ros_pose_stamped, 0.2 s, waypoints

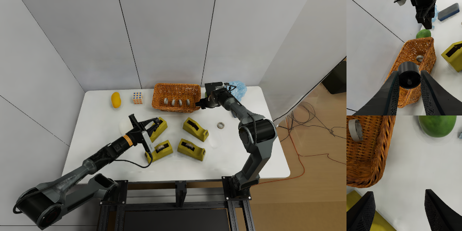R 411 -198 145, 41 5 -91, 14 -99 1, 53. L 237 84 272, 68 -71 -20, -62 -41 -67, 23. Camera -154 -1 974, 52 0 -86, -4 -100 -2
right_pose: {position: {x: 0.4105, y: -0.1979, z: 0.1447}, orientation: {x: -0.975, y: -0.072, z: -0.212, w: 0.012}}
right_gripper: {position: 0.0532}
left_pose: {position: {x: 0.2367, y: 0.0837, z: 0.2723}, orientation: {x: 0.553, y: -0.545, z: 0.630, w: 0.018}}
left_gripper: {position: 0.0232}

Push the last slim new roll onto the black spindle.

right_pose: {position: {x: 0.3747, y: -0.2566, z: 0.1288}, orientation: {x: -0.974, y: -0.028, z: -0.223, w: 0.011}}
right_gripper: {position: 0.0542}
left_pose: {position: {x: 0.2367, y: 0.0837, z: 0.2723}, orientation: {x: 0.552, y: -0.545, z: 0.631, w: 0.018}}
left_gripper: {position: 0.0000}
